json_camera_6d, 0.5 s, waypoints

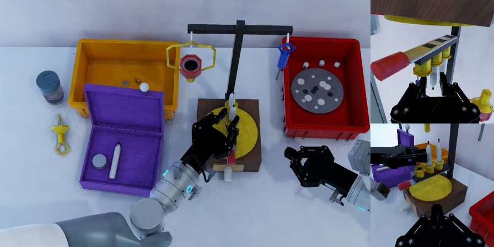R 207 58 1017, -80 -44 42, 59 -73 36, 0. L 87 -11 1007, 59 -71 39, -81 -53 27, 23. Camera 1056, 0 -44 -90
{"right": {"position": [0.207, 0.058, 1.017], "rotation": [-0.148, -0.527, -0.837, 0.586, -0.728, 0.355], "gripper": 0.000}, "left": {"position": [0.087, -0.011, 1.007], "rotation": [-0.013, 0.470, 0.883, -0.807, -0.526, 0.269], "gripper": 0.023}}

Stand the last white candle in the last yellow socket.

{"right": {"position": [0.207, 0.058, 1.017], "rotation": [-0.148, -0.527, -0.837, 0.587, -0.728, 0.354], "gripper": 0.000}, "left": {"position": [0.035, 0.008, 1.004], "rotation": [-0.095, 0.672, 0.734, -0.828, -0.463, 0.316], "gripper": 0.023}}
